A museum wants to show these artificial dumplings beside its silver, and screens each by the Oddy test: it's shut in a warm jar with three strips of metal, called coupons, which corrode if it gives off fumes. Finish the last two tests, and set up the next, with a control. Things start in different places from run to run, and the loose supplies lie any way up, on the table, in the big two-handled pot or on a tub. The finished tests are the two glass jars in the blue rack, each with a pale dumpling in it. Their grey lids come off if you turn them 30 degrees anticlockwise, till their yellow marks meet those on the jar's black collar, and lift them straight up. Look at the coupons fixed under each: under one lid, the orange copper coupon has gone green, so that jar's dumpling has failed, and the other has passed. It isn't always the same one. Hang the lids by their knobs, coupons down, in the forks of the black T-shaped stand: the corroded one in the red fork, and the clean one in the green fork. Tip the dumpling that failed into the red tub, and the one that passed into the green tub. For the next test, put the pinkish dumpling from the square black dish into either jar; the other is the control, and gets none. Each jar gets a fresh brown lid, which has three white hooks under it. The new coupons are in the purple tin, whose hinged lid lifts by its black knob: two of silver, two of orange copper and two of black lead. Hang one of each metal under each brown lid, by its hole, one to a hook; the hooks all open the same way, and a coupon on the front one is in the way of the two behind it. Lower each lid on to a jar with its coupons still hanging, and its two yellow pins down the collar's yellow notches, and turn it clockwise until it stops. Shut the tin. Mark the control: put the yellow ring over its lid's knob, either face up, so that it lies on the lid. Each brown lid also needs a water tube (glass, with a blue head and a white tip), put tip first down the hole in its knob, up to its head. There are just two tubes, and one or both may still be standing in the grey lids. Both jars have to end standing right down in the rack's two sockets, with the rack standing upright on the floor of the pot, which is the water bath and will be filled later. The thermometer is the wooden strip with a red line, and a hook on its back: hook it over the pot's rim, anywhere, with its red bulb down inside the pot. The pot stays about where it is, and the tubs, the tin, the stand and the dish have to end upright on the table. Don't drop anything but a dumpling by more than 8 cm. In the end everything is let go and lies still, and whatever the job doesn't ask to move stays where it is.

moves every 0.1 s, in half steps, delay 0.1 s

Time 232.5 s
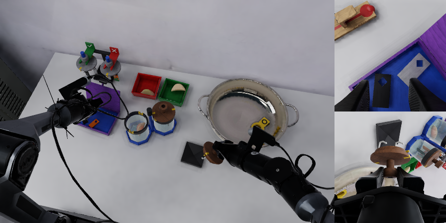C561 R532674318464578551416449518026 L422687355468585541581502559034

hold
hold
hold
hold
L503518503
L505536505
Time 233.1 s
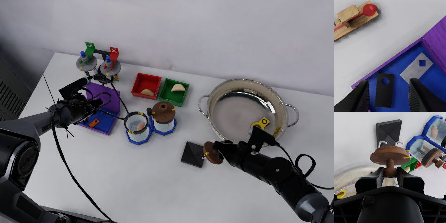C561 R532674318464578551416449518026 L422687354467585541581503559034

L508544507
L507542505
L504528499
L499516494
L496508491
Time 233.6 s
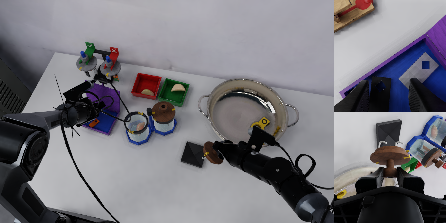C561 R532674318464578551416449518026 L422694356466585541580504559034

L494508489
L496510491
L499512494
L499510496
L499510494
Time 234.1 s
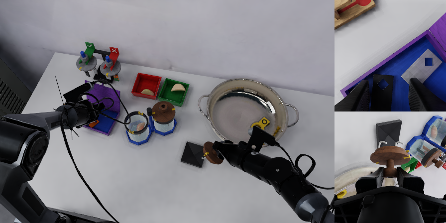C561 R532674318464578551416449518026 L422695355466585541581504559034

L499510494
L498510492
L498508492
L498508492
L499506494
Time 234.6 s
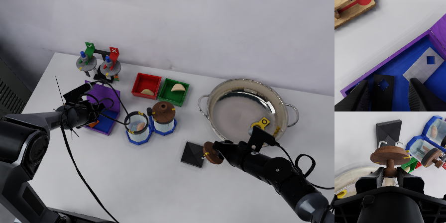C561 R532674318464578551416449518026 L422695355466585541581503559034

L500504498
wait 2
L500502498500500500494
L500502498500500500494
L500502498500500500488
L497502497500500500488
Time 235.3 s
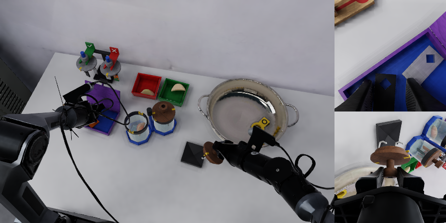C561 R532674318464578551416449518026 L422696355468585542581502558024

L497502497498500500488
L495502495498500502489
L495502495498498502490
L495502495498498500494
L497502495498498500494
